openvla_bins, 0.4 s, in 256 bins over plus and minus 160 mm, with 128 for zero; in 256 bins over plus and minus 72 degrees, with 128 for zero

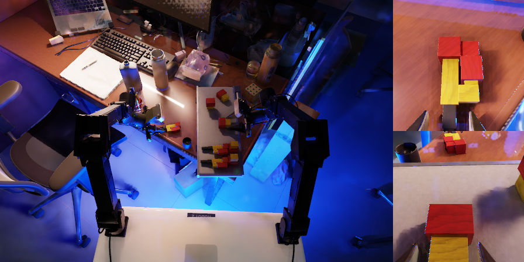R 139 -35 1002, -88 23 41, 1 -86 51, 48. L -149 -17 1033, 73 22 65, 18 85 -49, 34. Camera 897, 1 -51 -86

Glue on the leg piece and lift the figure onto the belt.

128 128 128 129 128 128 47 129 128 127 128 129 128 0
